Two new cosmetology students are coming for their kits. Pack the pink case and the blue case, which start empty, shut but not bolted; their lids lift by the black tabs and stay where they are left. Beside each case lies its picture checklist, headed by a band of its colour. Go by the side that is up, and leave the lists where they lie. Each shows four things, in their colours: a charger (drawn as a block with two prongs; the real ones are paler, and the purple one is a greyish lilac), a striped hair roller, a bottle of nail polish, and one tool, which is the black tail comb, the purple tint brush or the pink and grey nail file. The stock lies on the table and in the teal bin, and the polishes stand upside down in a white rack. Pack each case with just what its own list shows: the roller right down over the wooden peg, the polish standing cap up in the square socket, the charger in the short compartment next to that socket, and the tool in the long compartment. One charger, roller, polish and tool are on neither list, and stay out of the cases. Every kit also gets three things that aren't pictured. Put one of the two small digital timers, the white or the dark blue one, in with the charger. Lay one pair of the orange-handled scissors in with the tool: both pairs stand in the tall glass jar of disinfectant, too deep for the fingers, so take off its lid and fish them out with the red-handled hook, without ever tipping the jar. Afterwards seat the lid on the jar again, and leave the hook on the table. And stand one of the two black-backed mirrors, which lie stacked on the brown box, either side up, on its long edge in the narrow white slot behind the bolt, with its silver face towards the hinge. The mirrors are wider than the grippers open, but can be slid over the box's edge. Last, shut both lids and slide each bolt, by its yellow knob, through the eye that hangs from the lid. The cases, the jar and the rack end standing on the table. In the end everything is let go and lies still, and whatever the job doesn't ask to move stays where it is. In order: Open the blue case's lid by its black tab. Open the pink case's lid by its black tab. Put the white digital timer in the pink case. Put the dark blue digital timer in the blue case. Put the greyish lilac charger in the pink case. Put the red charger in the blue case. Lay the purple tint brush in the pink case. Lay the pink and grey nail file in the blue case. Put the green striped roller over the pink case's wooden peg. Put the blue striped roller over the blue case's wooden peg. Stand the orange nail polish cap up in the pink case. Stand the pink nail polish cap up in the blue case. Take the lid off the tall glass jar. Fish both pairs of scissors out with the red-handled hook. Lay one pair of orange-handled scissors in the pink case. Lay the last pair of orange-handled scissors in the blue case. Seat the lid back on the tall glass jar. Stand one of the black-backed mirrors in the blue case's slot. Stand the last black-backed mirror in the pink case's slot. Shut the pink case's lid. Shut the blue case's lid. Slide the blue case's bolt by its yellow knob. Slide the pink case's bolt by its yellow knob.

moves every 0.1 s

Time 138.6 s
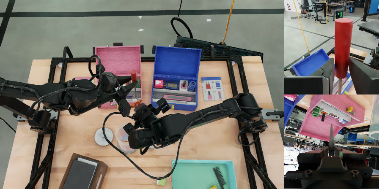C565 R495704331457551574421519441011 L493659337583520553554501416016

L495500506
L498501503
hold
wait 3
R509498499493503507490 L490503492502502501490
R518498499485507514490 L480507486504504502490
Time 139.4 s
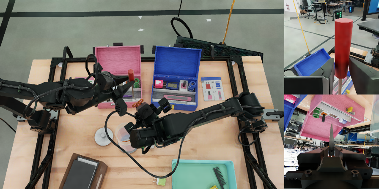C565 R496704331456552573420516441011 L491660337583520552553502415016

R526504500472514523490 L475518470505511502490
R530511502462520528490 L475527457504517501490
R518523507458526527490 L495530448500522499490
R504531510458529523490 L514528446496524497490
R487537517460531519490 L513521460495520499490
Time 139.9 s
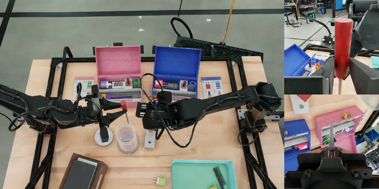C565 R505713334454573550414450494011 L486672315596518523522503403016

R476538521461532518490 L503516472497516501490
R468535527462535517490 L499508488499508501490
R464529531463536517490 L499503496
R462521535464537518490
R463516537465537518490
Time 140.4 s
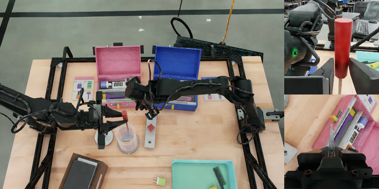C565 R489728348454585527453451574011 L486676310597519512512501401016

R466516538467535517490
R469519537468533516490
R480521525480521510490
R489521512491510504490
R496514502
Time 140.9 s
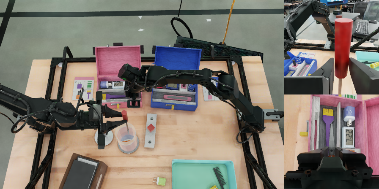C565 R478738361448584517495477597011 L486676310597519512512501401016

R499505501
hold
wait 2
R500508500503500499490
R500516500506499499490
R500519500505499499490
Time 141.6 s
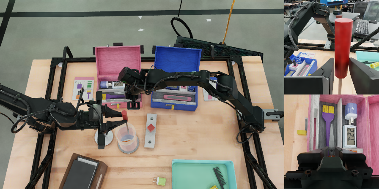C565 R478741361448583519495474596011 L486676310597519512512501401016

R500518500
R499512500
R500510500
R500505501
R500502501
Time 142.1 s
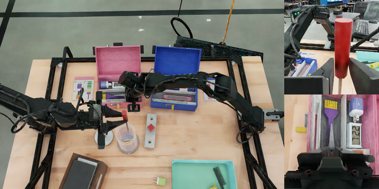C565 R478747361448583520494472596011 L486676310597519512512501401016

R500500500
hold
hold
R501501500500500500514
R500501500500500500505
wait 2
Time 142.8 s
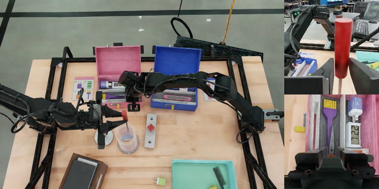C565 R478747361448583521494472596017 L486676310597519512512501401016

hold
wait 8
R502491499 L500509499
R504484498 L501518499
R503480498 L502531500
R503481499 L501537500
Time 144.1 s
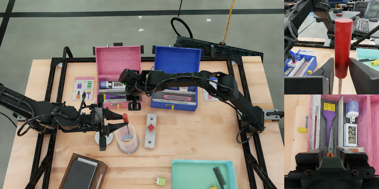C565 R479742361448583521494472596016 L486682310597519512512501401016

R502490499 L501537499
R501497499 L501535499
L501526500
L501520500
L501511498
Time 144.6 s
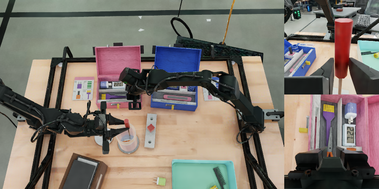C565 R480740360448583521494472596016 L486697310597519512512501401016

L501508496
L501504494
L501502492
L501501491
L501501492
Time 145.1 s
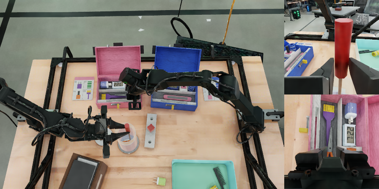C565 R480740360448583521494472596016 L487698306597519512512502401016

L501500496
hold
hold
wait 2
L500497499
L500496500
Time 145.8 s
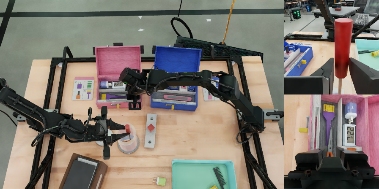C565 R480740360448583521494472596016 L487698305597519512512502401016

L500492501
L500490501
L500488500
L499486500
L499483500
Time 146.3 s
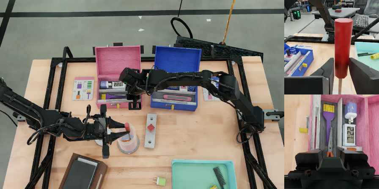C565 R480740360448583521494472596016 L487693305597519512512502401016

L499480500
L498477501
L497474503
R508493504502499498500 L494470506
R519487509504499497500 L492466507
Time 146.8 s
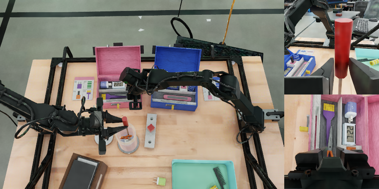C565 R482738361449584521493471596016 L486679307597519513513502401016

R536476512508498494500 L491464508
R549470514510497492500 L491464508
R556469509512495489500 L494464504
R558471503513494488500 L497463502
R559473493515491486505 L499462500
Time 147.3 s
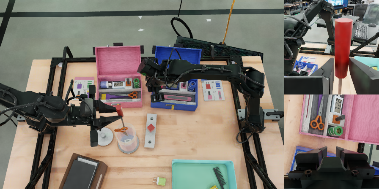C565 R507723365461586534479456587017 L483661309597519512512501401016

R558474484515488485505 L499463500
R552477471518483482507 L499464501
R546477462521479480500 L499465501
R531477455525474480506 L507474506501496500490
R520477453527471480500 L513482510501493500490
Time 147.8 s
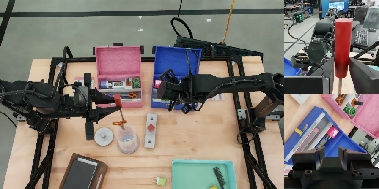C565 R528710348472581552437444553026 L485645310597519515515502401016

R506477455529469481505 L519498515500490501490
R497478457530468481500 L521507516499490500490
R487480461532468479505 L522514518499489500490
R480482462532470478500 L521514518500489500490
R473485466534471476500 L519515519500489500490
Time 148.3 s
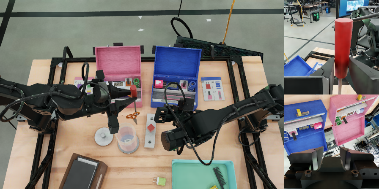C565 R525701330463561570409459488032 L494648318593519531531502405016

R468489467536472474500 L519516519500489500490
R464499477535476473500 L518517520500489500490
R462506485533480473500 L517517520500489500490
R473508499521489482500 L513515518499491500490
R485506508510495491500 L510512515499492500490
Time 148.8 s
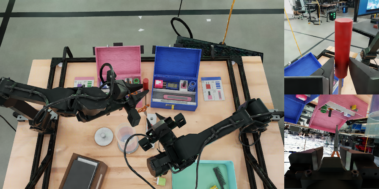C565 R508701319455537581418519446032 L502657327586519547548502412016

R495502508502499498500 L505507508500496500490
R499501503 L502503503
hold
hold
hold
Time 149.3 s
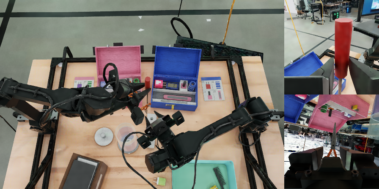C565 R507702321455537581419520446032 L503658330584519550551502414016

hold
hold
hold
hold
hold
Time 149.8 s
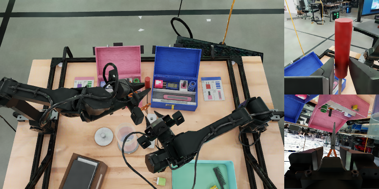C565 R507702321455537581419520445032 L503658330584519550551502414016

hold
hold
hold
hold
hold
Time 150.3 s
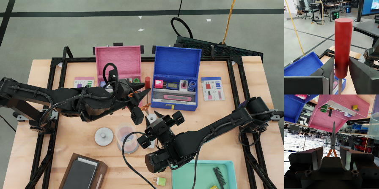C565 R507702322455537581419520445032 L503658330584519550551502414016

hold
hold
hold
hold
hold
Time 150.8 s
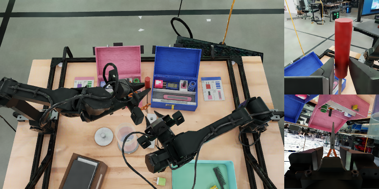C565 R507702322455537581419520445032 L503658330584519550551502414016

hold
hold
hold
hold
hold
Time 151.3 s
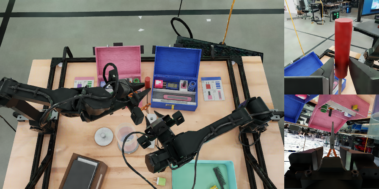C565 R507702322455537581419520445032 L503658330584519550551502414016

hold
hold
hold
hold
hold
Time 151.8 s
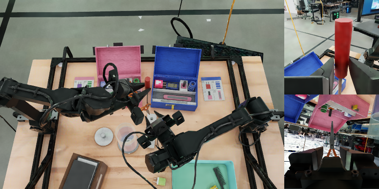C565 R507702322455537581419520446032 L503658330584519550551502414016

hold
R498502506503501495500
R497503513505501491500
R495504516503501494500
R494504513
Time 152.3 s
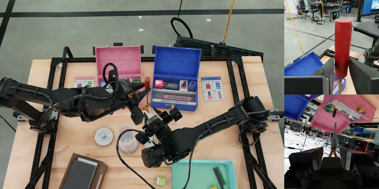C565 R505703326459537583420529448032 L503658330584519550551502414016

R494504510
R496503506
R498502503500499500468
R500500500500499500468
R500500500500500500480
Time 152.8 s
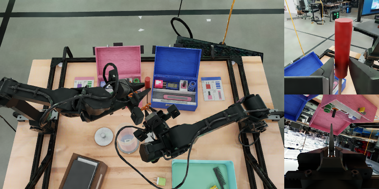C565 R504704329458537583420529447011 L503658330584519550551502414016

R500500500500500500490
R499500500500500500490
R500500500500500500490
hold
hold
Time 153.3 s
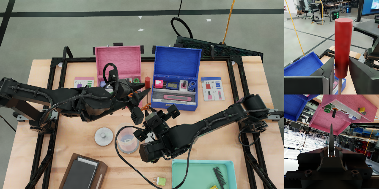C565 R504704329458537583420529447011 L503658330584519550551502414016

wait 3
L500504500
L501507501
L497506506
L493502511
L492500512
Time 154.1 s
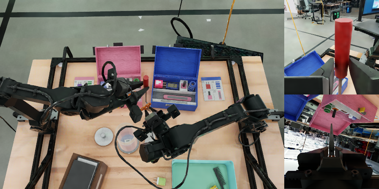C565 R504704329458537583420529447011 L502660333584519550551502414016

L493500511
L496501507
L498500503
L500501499
hold
